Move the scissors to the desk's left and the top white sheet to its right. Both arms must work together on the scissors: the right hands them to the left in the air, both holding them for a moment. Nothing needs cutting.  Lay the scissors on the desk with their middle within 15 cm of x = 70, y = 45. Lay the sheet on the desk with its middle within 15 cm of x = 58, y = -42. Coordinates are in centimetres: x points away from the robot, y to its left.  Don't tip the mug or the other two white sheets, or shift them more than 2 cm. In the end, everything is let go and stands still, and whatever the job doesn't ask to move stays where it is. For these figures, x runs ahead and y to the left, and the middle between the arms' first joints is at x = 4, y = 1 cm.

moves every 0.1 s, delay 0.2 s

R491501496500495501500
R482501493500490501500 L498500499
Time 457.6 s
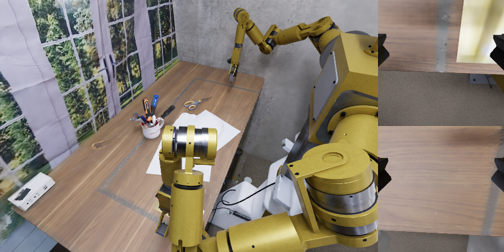C544 R568676539499600497539503592091e616624557 L489673315498600499540502592092e499627272

R466501485500482502489 L498500499
R452502479500475504489e474483487
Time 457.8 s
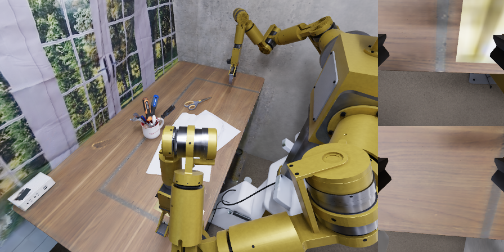C544 R566676538499600497534503594091e615624556 L489673315498600499540502592092e499627272

R445501474501472504483e470480482
R442501475501470504490
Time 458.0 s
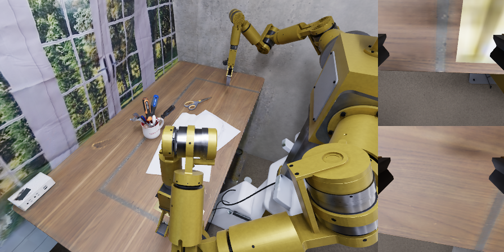C544 R558677535498600497518504598084e611622554 L489673315498600499540502592092e499627272

R440500472500470504485
R441501472501470504491
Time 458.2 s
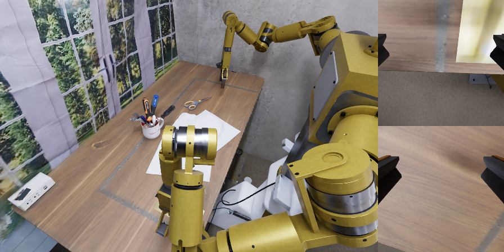C544 R546678530496600497495503600074e604618550 L489673315498600499540502592092e499627272

R454500476501470504486
R468500481500470503491
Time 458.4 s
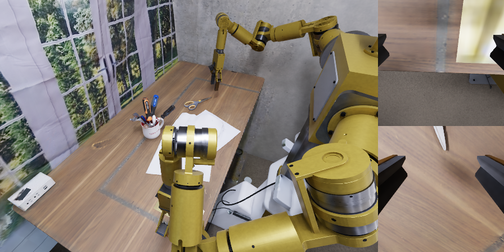C544 R534679525494600496472502596064e598614544 L489673315498600499540502592092e499627272

R470511485500484502494
R468521485
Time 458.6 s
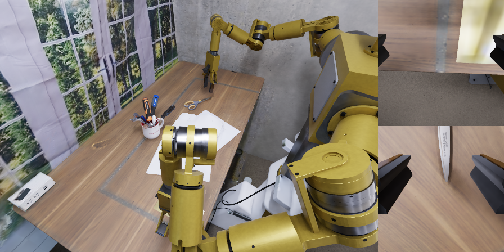C544 R525679520492600494450501587056e593611538 L488673315498600499540502592092e499627272

R481523487
R492520491
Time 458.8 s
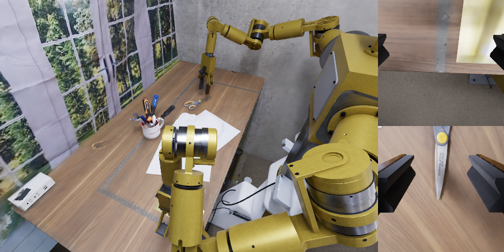C544 R519682518491599494444500583052e590609534 L488673315498600499540502592092e499627272

R497512498
R500504499
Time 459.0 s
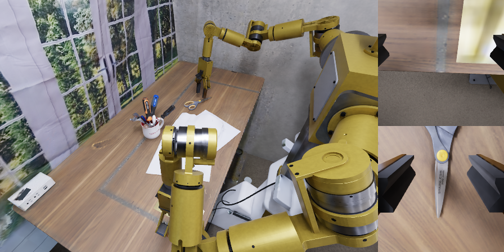C544 R515686515491599494444500583052e588609531 L488673315498600499540502592092e499627272

hold
hold
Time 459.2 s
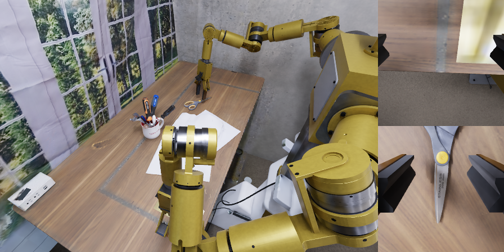C544 R515688515492599494444500583052e588610530 L488673315498600499540502592092e499627272

R501508502500500500488
R502517504500500500488
R502519502500500500489
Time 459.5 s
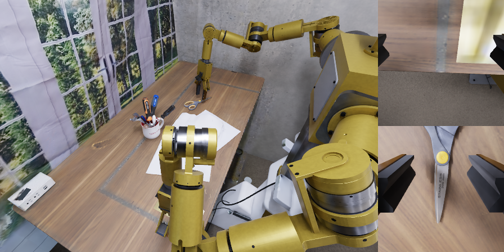C544 R515689515492599494444500583050e588611530 L488673315498600499540502592092e499627272

R501518500
R500510500
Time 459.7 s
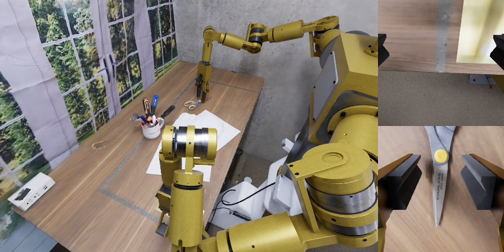C544 R516693516492599494444500583040e589612530 L488673315498600499540502592092e499627272

R501503500
hold
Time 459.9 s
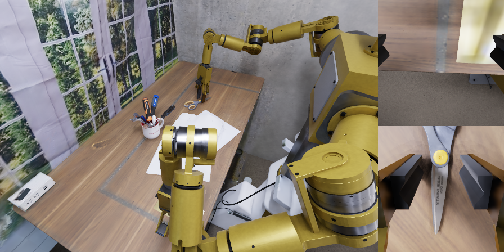C544 R516695516491599494444500583037e589614530 L488673315498600499540502592092e499627272

hold
hold
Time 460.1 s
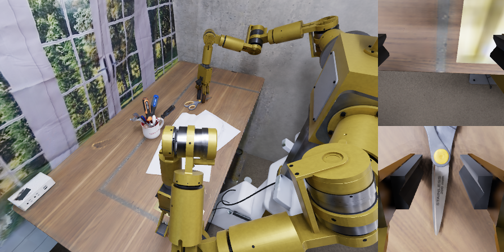C544 R516696516491599494444500583037e589614530 L488673315498600499540502592092e499627272

hold
R499501500
R499502500
R500503500501501500500
R500502500
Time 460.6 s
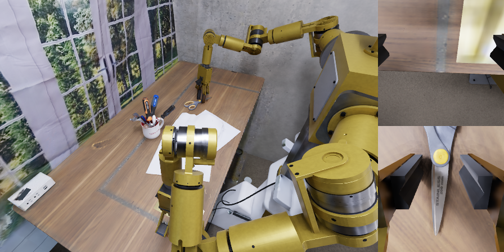C544 R516696516491599494444500583037e590614530 L488673315498600499540502592092e499627272

R500502500
R500502500
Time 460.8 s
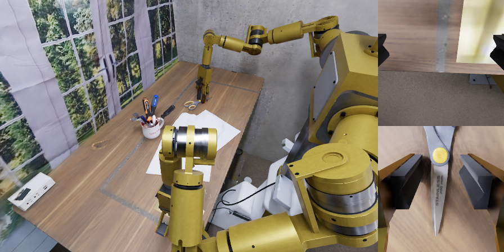C544 R516697516492599494444500583037e590615530 L488673315498600499540502592092e499627272

R500503500
R500502500
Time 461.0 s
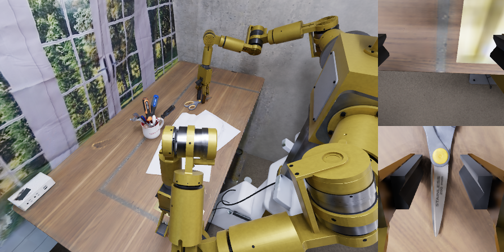C544 R516697516491599495444500583037e590615530 L488673315498600499540502592092e499627272

R500502500
R500502500
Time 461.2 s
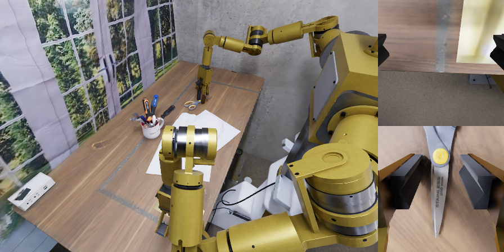C544 R516698516491599495444500583037e590615530 L488673315498600499540502592092e499627272

R500503500
R500500500
R500500500
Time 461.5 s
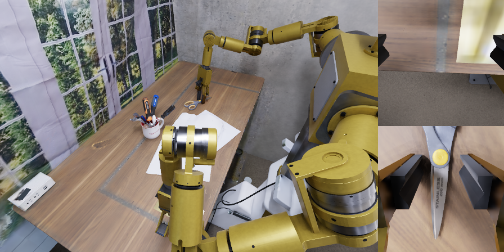C544 R516698516491599495444499583037e590615530 L488673315498600499540502592092e499627272

hold
R500500500
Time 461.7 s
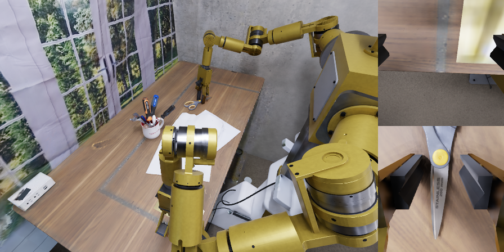C544 R516698516491599495444499583037e590615530 L488673315498600499540502592092e499627272

R500499500
R501498500
hold
R500499501500500500463
R500498500500500500463
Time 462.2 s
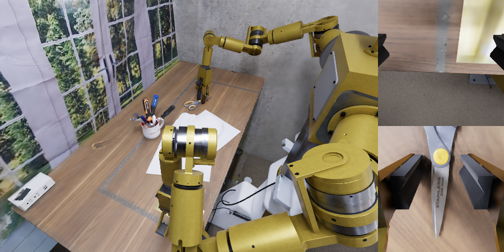C544 R516698516491599495444500583037e590615530 L488673315498600499540502592092e499627272

R500498500500500500477
R500499500500500500481
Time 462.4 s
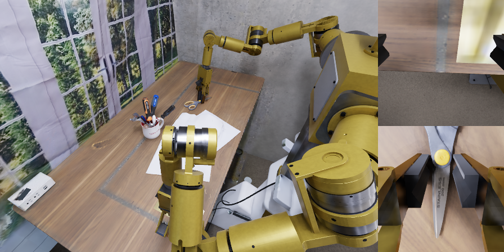C544 R516697515491599495444500583022e590615530 L488673315498600499540502592092e499627272

R500500500500500500481
R499500501500500500481
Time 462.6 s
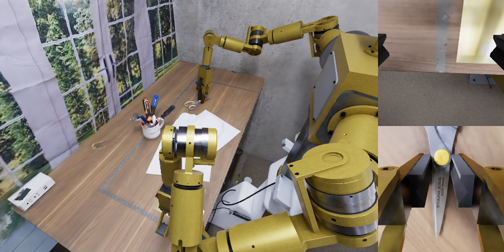C544 R516697515491599494444500583020e590615530 L488673315498600499540502592092e499627272

R500493501 L502498510501505500500
R500486500 L504496519502510501500
R499474499 L508493538505518501500e491487511
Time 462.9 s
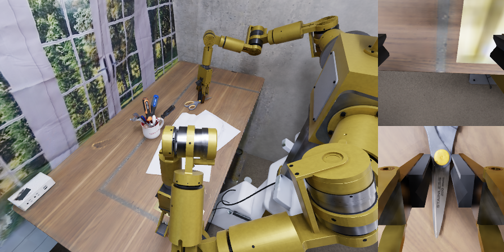C544 R516697516492600494444500583020e590615530 L489673315498600499541502591092e499627273

R499464498 L511491553507526501500e489483516
R498459488 L509489556507529503500
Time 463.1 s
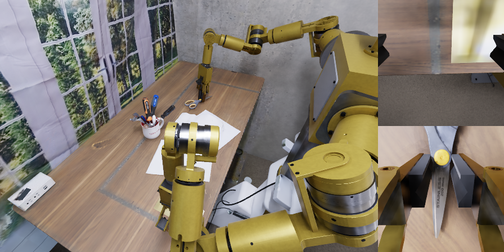C544 R517694516492600495444500583020e589613530 L490672321497600502550500587092e498626275

R500457478 L512488562507530502500
R502466464500491501490 L514488565508531502500
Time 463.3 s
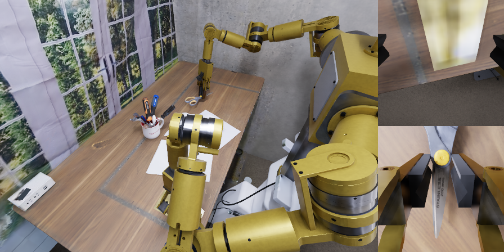C544 R517686515493600495445500583020e588610530 L492671332497600507567496574092e496623279

R503477455500483501490 L515488565508531502500e495490535
R505485450500483501490 L515488564507530501500e497489535
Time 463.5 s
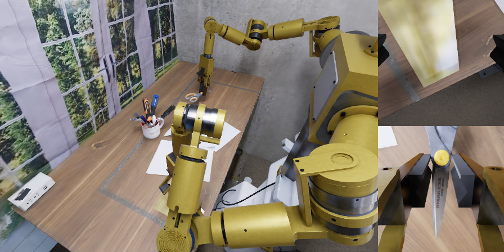C544 R518678509492600495443500582020e586607528 L495668346498599514583494556092e494622287

R505489449500486501490 L513488562507530502500
R506491449500487500490 L515488563508531502500
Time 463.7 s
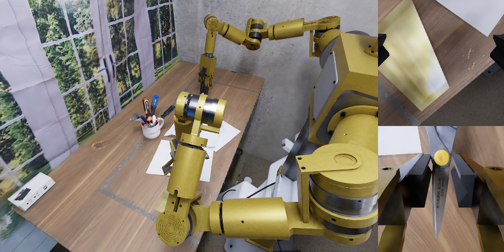C544 R519674499493600494433500575020e585605525 L497666360501598520594492534092e493620294

R506490448500487500490 L516488564508531501500
R506490447499487500490 L513490554508531501500
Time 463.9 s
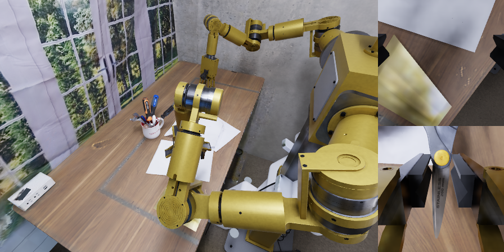C544 R521672489493600493426500568020e583605520 L500663373505597525599493510092e493618302

R506490447499487500490 L511492543508532502500
R506490452500489500490 L511493540506527502500
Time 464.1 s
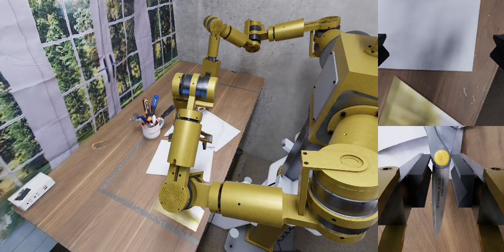C544 R523670478494600492420500560020e581604514 L503661386510595529599494485092e494616309

R505491458500490501490 L511494542505521501500
R503494470500492501490 L515495552503511500500
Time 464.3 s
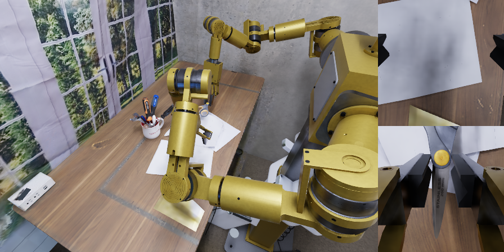C544 R524668467495599491415500553020e580603508 L505660395516594532592498461092e494614315

R502496480500495500490 L518496560
R501498490 L522497560
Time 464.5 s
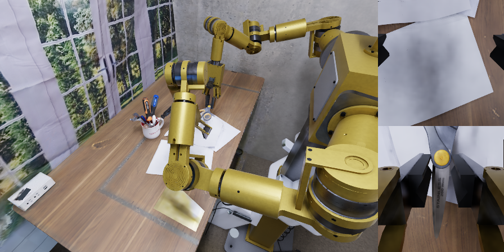C544 R525666460495599491412500547020e579601503 L507659405519593533586500450092e496611322

R500499497 L522498556
L517500541
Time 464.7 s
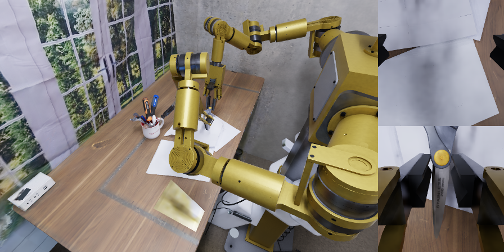C544 R526666456496599491410500544020e579601501 L510658418520592533586499449092e499607331

L513500527
L506500513
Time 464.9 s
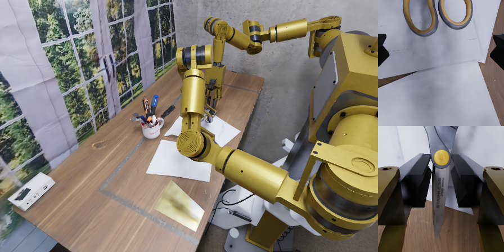C544 R526665456496599491410500544020e578600500 L514658428520592533586499449092e504604340

L503499503
hold
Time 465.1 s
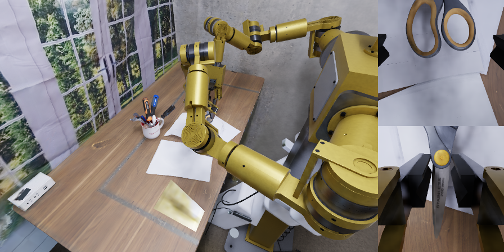C544 R526665456496599491410500544020e578600500 L516658433520592532586499449092e506602344

hold
L502507503
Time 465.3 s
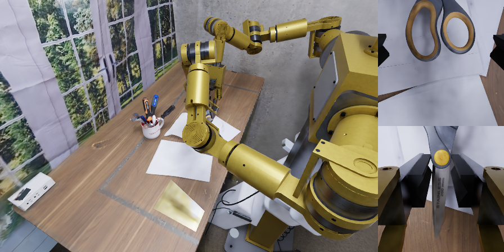C544 R526665456496599491410500544020e578600500 L516658434520592532586499449092e506602344

L503515505
L505521506
L506523506
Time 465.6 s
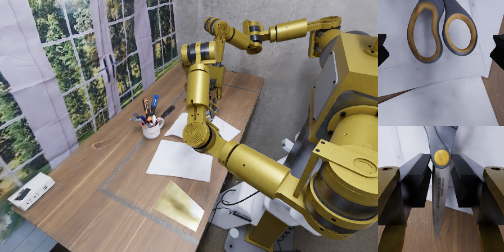C544 R526665456496599491410500544020e578600500 L516659435520592533586500449092e507602344

L506521505
L505518505
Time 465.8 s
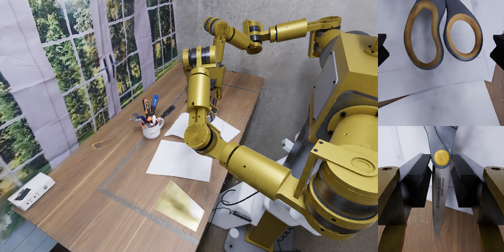C544 R526665456496599491410500544020e578600500 L517664436520592533586500449092e508605345

L503510502499500500460
L502503500499500500460
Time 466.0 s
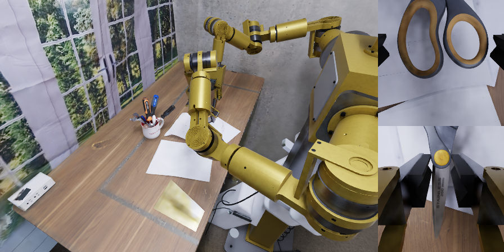C544 R526665456496599491410500544020e578600500 L518668437520592533586500449092e509607345

L501500501500500500460
L501500500500500500460
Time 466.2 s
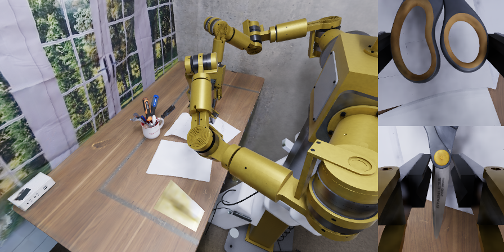C544 R526666456495599491410500544020e578600500 L518670438520593532586499449082e509607346

L501500500500500500460
hold
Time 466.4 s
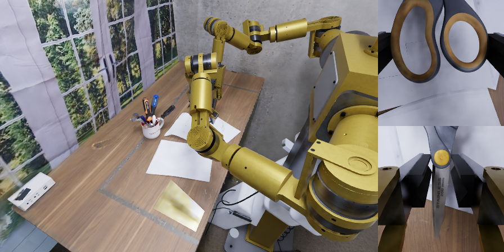C544 R526666456496600491410500544020e578600500 L519670438520593532586499449082e510607346

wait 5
R500500500500500500531
R500500500500500500531
R500500500500500500527
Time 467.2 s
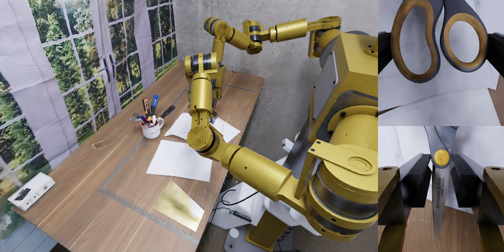C544 R526666456496600491410500544021e578600500 L519670438520593532586499449082e510607346

R500500500500500500508
hold
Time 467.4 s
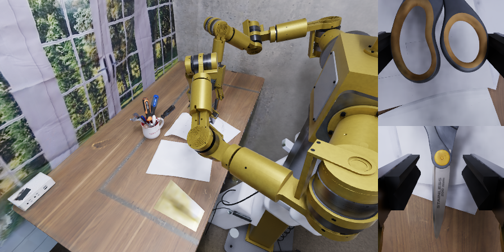C544 R526666456496600491410500544046e578600500 L518670438520593532586499449082e510607346

hold
hold
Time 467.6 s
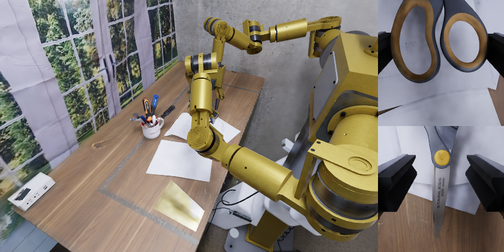C544 R526666456496600491410500544049e578600501 L518670438520593532586499449082e509608346

R502496503 L495500492500498500490
R503492506 L490499485500496500490
R505487514 L478499472500493500490
R507482521 L470499461500490500490
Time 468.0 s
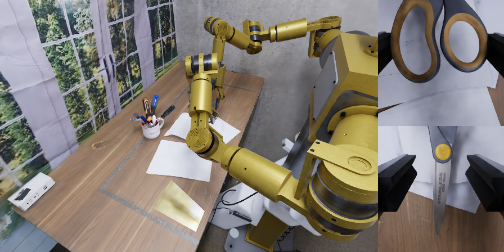C544 R527665457496600491410500544049e578600501 L518669436519593533587500450082e508608344

R505490521496507498500 L465499453500488500490
R503499519492514495500 L462499449500488500490
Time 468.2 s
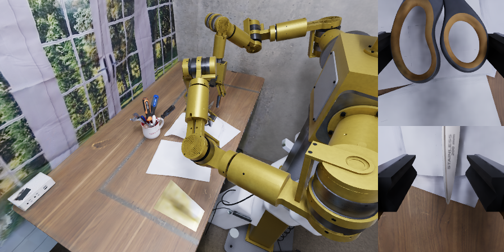C544 R528661460496600491410500543049e579600504 L513669429517593534590500456082e505611338

R502503514490517493500 L460500449500488500490
R502504510488520491500 L461500449500487500490
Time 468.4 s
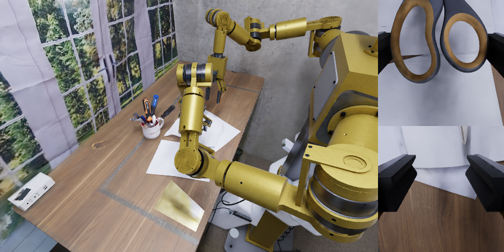C544 R529659464497599487413504550049e579600508 L506668419514593535593500464082e500614329

R502506509487521491500 L460501449500487500490
R502507509487521491500 L459503450500487500490
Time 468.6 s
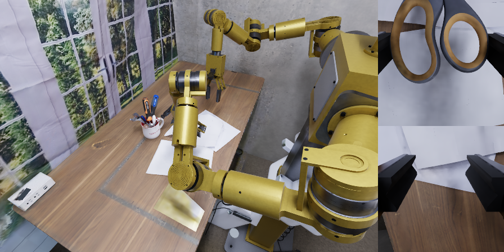C544 R529660466501598479421513560049e580601512 L498668409511593536596500472082e497617319

R502509510487520491500 L457506452500487500490
R502510511488520491500 L457507453500487500490
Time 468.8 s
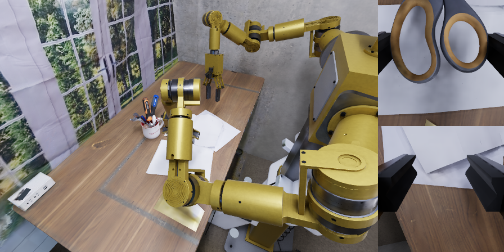C544 R530661468503595469433525570049e581604515 L490668398507593537598500481082e495619310

R502510511488521491505 L456510454500488500490
R502509509487521492505 L455512455500489500490
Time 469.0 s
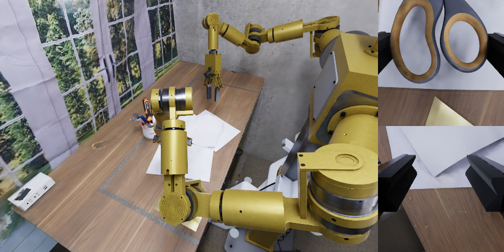C544 R530662469504592460447536577049e583608519 L481670388504593538600500491082e494620301

R502509509488520491500 L454514456499489500490
R502510509488520491500 L454516458499490500490
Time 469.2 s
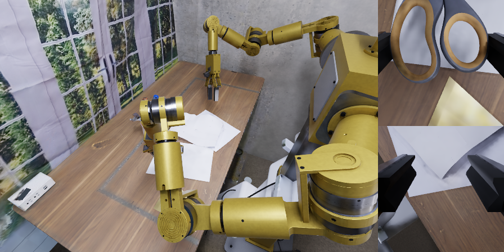C544 R530663471503587451462547580052e586613523 L472671379501592538600500499082e494621293

R502509507487520492500 L454517460500490499490
R503511508488520491500 L454517460500489499490
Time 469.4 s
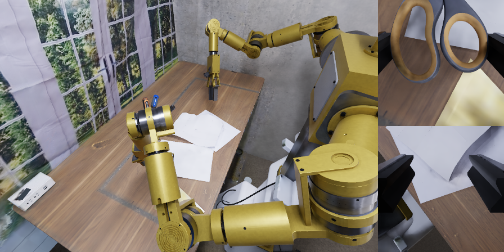C544 R530665472500582443478556580053e589618527 L463674370498593538600500506082e494622286

R503518511488520493500 L454519461500488500490
R502523513487520496500 L455522461499487500490
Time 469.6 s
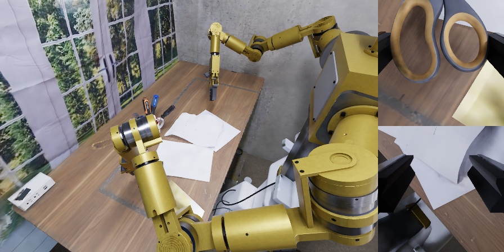C544 R530666473496576435494565576053e593625529 L453678362495592538599499514082e495622281

R505532512489517498500 L469532471499492499490
R505535509492513500500 L482539483
